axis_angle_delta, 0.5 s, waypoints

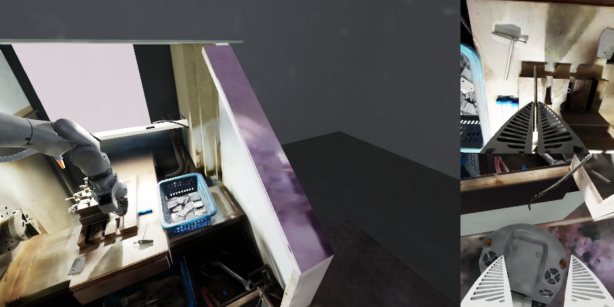R 200 -62 -207, 20 6 -98, 26 -97 0, 119. L 582 458 74, 22 11 -97, -45 89 -1, 4. Base. Camera 52 26 647, 87 0 -50, -1 -100 -1

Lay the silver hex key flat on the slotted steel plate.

left position: 2.0 0.3 -0.6; rotation: 0.11 0.14 -0.98 1.5; gripper: 0.0
base: 0.0 0.0 0.0
